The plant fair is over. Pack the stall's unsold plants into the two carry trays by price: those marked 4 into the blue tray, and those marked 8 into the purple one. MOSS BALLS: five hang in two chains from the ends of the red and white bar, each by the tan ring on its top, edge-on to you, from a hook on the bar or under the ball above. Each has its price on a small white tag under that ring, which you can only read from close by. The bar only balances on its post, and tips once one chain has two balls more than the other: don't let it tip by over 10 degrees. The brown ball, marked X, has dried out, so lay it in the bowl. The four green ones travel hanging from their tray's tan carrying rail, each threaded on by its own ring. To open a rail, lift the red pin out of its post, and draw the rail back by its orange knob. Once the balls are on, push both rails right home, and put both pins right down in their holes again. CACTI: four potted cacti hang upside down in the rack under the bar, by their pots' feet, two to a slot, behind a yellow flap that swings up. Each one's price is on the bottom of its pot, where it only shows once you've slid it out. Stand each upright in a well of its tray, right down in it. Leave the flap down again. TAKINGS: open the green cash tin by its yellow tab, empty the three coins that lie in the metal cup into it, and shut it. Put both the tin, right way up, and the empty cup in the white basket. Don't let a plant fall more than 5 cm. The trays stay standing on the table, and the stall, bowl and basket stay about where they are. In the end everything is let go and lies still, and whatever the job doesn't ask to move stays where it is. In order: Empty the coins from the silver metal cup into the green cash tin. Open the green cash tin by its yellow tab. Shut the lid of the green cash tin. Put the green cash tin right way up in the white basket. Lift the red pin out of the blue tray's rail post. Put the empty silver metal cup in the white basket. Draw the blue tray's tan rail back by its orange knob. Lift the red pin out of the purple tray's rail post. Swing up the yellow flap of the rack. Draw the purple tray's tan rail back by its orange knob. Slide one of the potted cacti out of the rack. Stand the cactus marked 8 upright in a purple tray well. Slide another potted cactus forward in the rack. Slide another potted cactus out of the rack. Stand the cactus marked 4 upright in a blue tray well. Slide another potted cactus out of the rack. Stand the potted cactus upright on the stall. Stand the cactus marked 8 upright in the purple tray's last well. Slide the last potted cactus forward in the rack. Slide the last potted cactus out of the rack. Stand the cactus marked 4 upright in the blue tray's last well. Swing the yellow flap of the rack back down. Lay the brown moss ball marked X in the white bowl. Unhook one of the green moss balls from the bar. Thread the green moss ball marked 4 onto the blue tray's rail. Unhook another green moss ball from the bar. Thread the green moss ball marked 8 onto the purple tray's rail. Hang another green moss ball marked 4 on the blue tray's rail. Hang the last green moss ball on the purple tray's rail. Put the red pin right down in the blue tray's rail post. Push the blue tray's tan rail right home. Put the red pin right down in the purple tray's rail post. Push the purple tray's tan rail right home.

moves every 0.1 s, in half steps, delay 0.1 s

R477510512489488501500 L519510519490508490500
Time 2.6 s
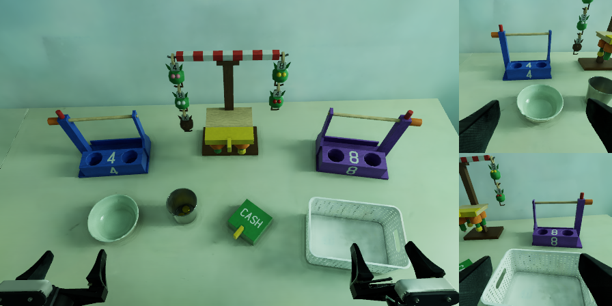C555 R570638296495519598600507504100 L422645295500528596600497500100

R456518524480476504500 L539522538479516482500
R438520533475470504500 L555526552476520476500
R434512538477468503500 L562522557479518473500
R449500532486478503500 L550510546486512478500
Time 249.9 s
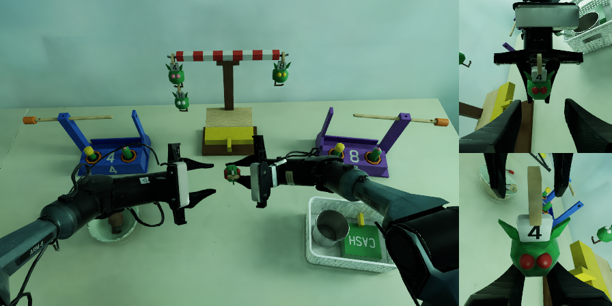C555 R497650345412539527497438579024 L487638335582543539506561421050

hold
hold
hold
hold
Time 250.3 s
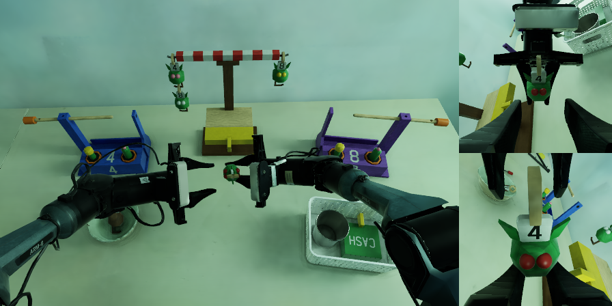C555 R496649346412538527497438579024 L487638335582542538505561421050

L515506508501502497500
L533512514
L540514520503502496500
L537512523
L527510524
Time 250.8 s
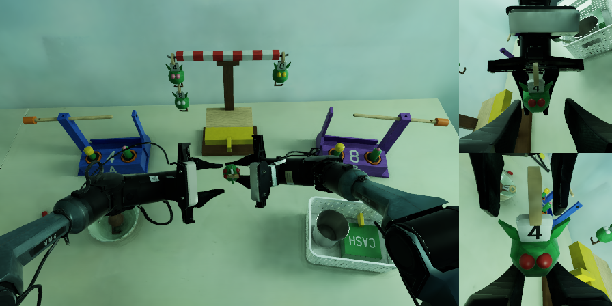C555 R496649346412538527497438579024 L493640336584541536504561421050

L513508520
L509508518502496499500
L509508518
L511508517
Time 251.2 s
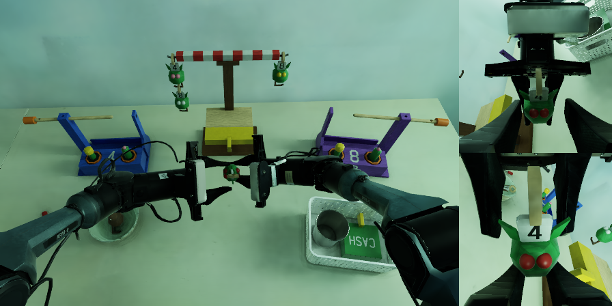C555 R496649346412538527497438579024 L496641338584540536504561421050

L513506516
L511508517502496499500
L511508517
L506506515
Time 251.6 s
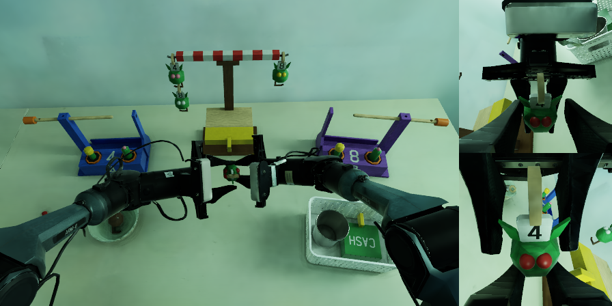C555 R496649346412538527497438579024 L499642339585539535504561421050

L501504511
L498502510
L496504509
L496504509
L496504509
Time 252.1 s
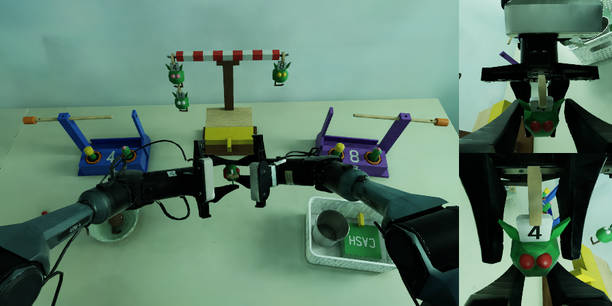C555 R496649346412538527497438579024 L500642339585539536505562421050

L497502506
L497502504
L499500503500500500479
L500500500500500500479
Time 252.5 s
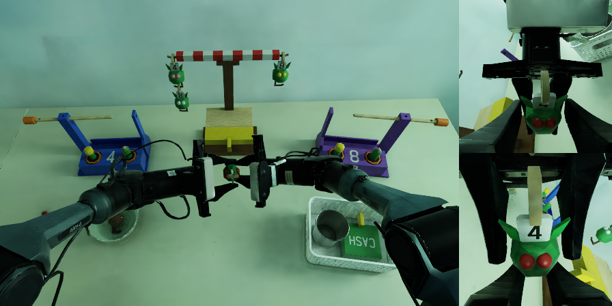C555 R496649346412538527497438579024 L499643340584539537506562422045

L500500500500500500490
L500500500500500500494
L500500500500500500494
L500500500500500500494
L500500500500500500504
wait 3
R501500502500500500516
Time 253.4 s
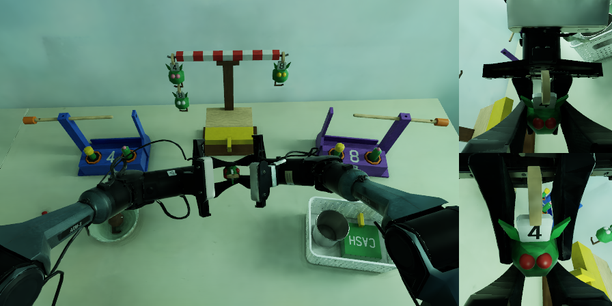C555 R496649346412538527497438579024 L499643340584539537506562422036

R501500502500500500516
R500500500500500500510
hold
hold
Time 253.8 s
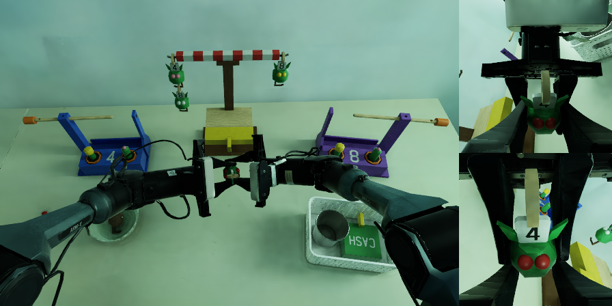C555 R496649346412538527498438578038 L499643340584539537506562422036

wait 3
R518496495
R531490490
R538488486
R533488489
R529488491
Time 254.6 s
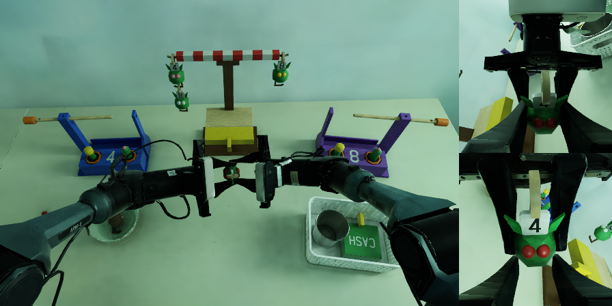C555 R499648345411537527498439579038 L499643340584539537506562422036

R527488490
R527488490
R525490491
R524490490
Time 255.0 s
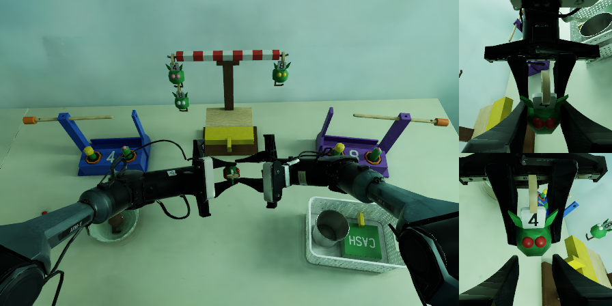C555 R503647344411537527498438579038 L499643340584539537506562422036

R524492490
R524492490
R519492492
R512494493
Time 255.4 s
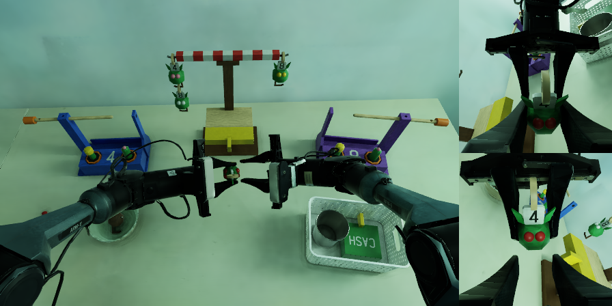C555 R505646343411537527498438579038 L499643340584539537506562422036

R509496495
R507498496
R507498496
R507498496
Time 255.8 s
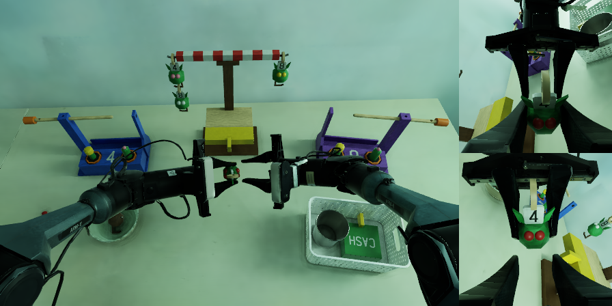C555 R506645343411537527498438579038 L499643340584539537506562422036

R504498498
hold
hold
hold
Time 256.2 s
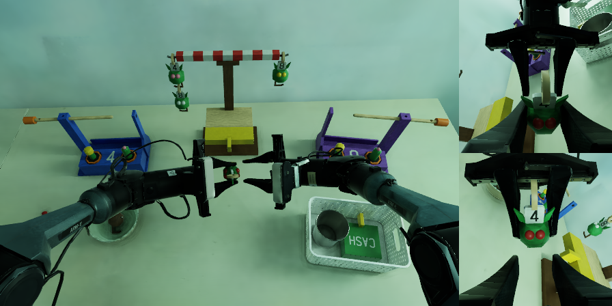C555 R507645343411538527498438579038 L499643340584539537506562422036

R510496497496516505516 L475502513495484496500
R520492496491530509516 L451504526491470491500
R530490500489542513507 L429508538487458489500
R532488505490548512500 L417504544485452490500
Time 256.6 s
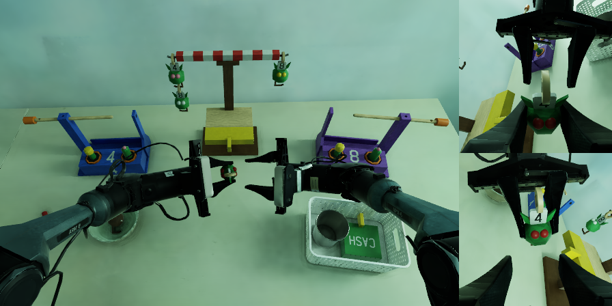C555 R508644340412536532506441581053 L496644342582538543514559420036

R535488506490550512500 L414504546487452489500
R535488506490550512500 L414502546487452489500
R535488502490548512500 L413504544487452489500
R537488501490548510500 L412504543486452487500
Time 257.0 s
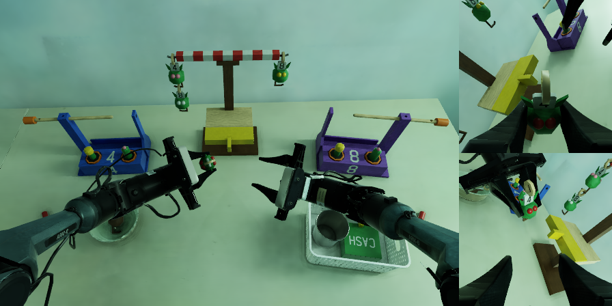C555 R514642340422532553532448579053 L483645350570538560538551423036

R538488500488546511500 L412504543486452487500
R540490499486546512500 L412504543488452486500
R530496500490532507500 L435502528494466492500
R529496498489530508500 L435502528493468490500
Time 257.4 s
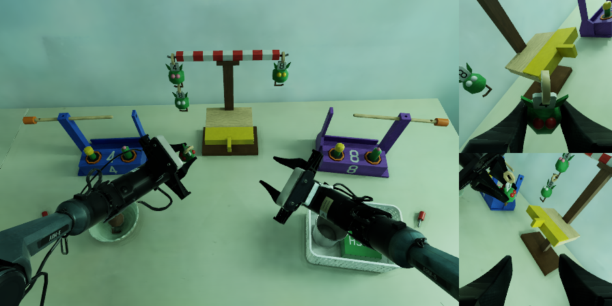C555 R520639339435531569555456571053 L470646357555539574561542433036

R532494496488532511500 L428502531490464490500
R525498496490526507500 L442500524493472490500
R529498496487528509500 L435502528493468490500
R531496495484530513500 L430500535493466488500
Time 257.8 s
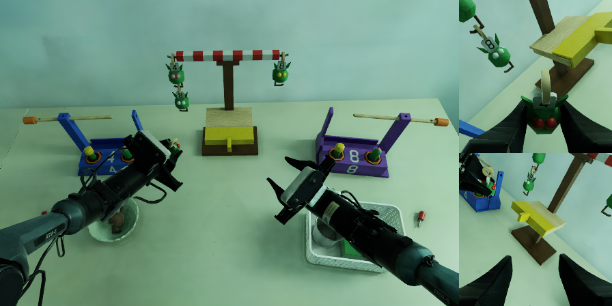C555 R525637338445531578568463563053 L461648361543540581574535443036

R524498494488524511500 L443500528495472491500
R526498493484524513500 L436502532494470489500
R529496491482526517500 L428506536491466487500
R523498492484520513500 L442506531493472490500
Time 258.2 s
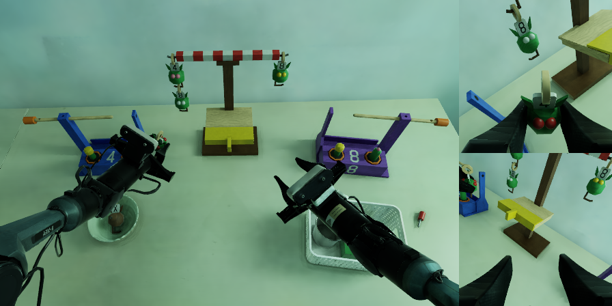C555 R530635337454532583580474554053 L452648366532541586585529455036

R523500492483522516500 L436508532492470489500
R525500491481524519500 L428508536492466484500
R520500491483518516500 L441506529493472488500
R520500491483518518500 L436506532494470485500
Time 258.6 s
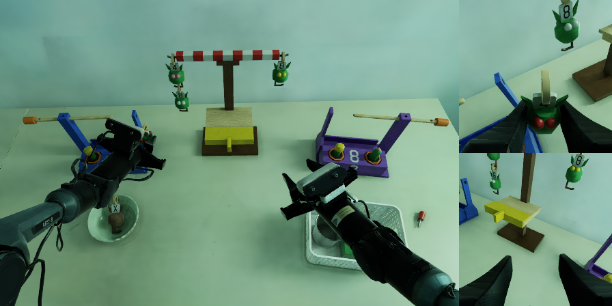C555 R535634336462534586589487544053 L442649371519543588593520470036

R521498489482518521500 L430508535493468483500
R518500491484516517500 L441506529495474487500
R508502494490508510500 L435508530494472485500
R498504496494502501500 L432508534495470482500
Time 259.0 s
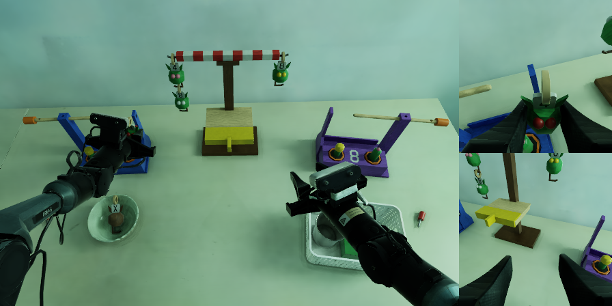C555 R539633335468537587594501535053 L433650376509545589598510485036

R495504498 L441506529497474486500
R495504498 L452518530497480490500
R493502499 L463526529498486492500
R493500499 L469530528497490495500
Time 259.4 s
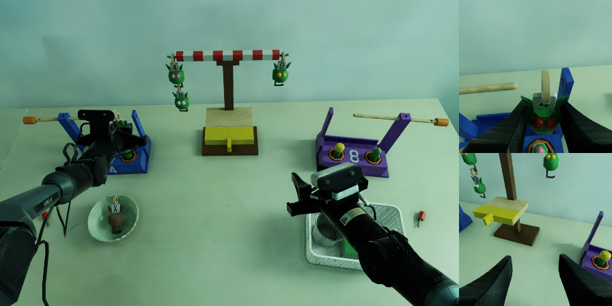C555 R539634334468538587594501534053 L425652381501547588600502498036

R496498500 L472526524500492496500
L480518522501494497500
L485512519
L490506519
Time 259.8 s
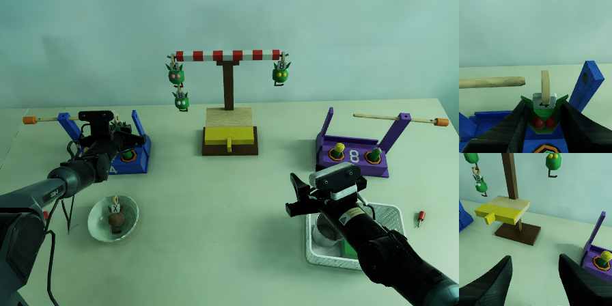C555 R538634334468539586594501534053 L422658384499549587600500502036

L489504517
L489504517
L487504518506498499500
L489502517505498502500
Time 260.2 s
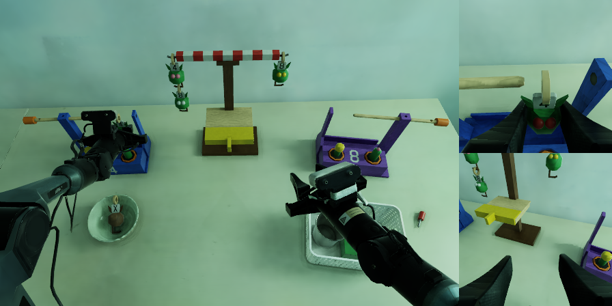C555 R538634334468539586594501535053 L422660386498550587600499503036

L489498513
L491492509
L492490506
L491490505
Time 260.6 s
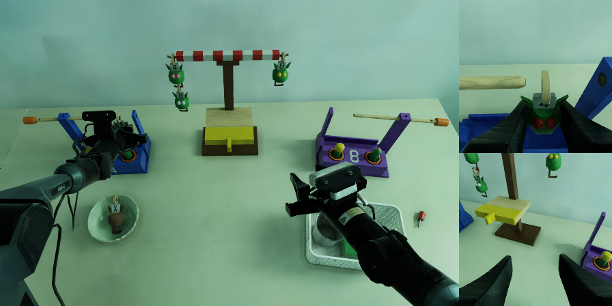C555 R538634334468539586594501535053 L422661387498550587600499503036

L491490505
L491490505
L493492504
L495496503
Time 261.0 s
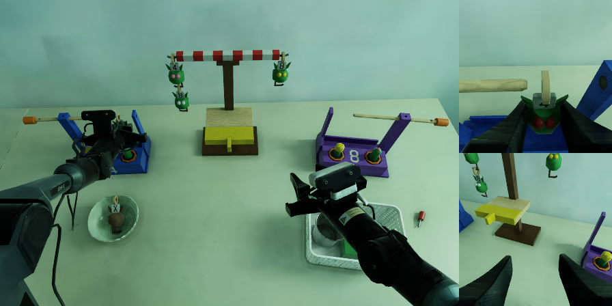C555 R538634334468539586594501535053 L421661387498548587600499503036

L496498502
hold
hold
hold
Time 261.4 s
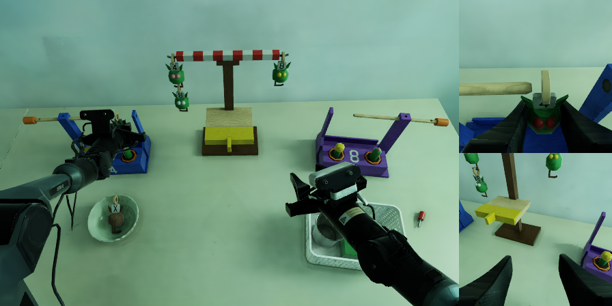C555 R538634334468539586594501535053 L420660388497548588600499504036

hold
L497502499
L492500498
L495500498
hold
L494502497
L489502497
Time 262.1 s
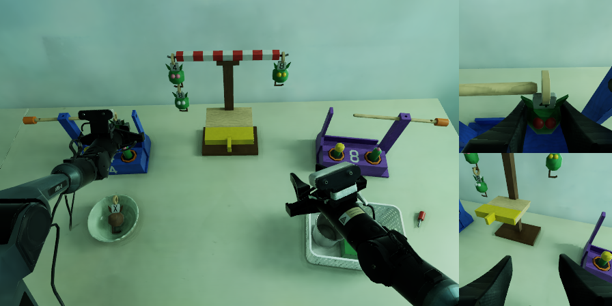C555 R538634334468539586594501535053 L419660388497548588600500504036

L485502497
L485502497
L485502497
L485502497
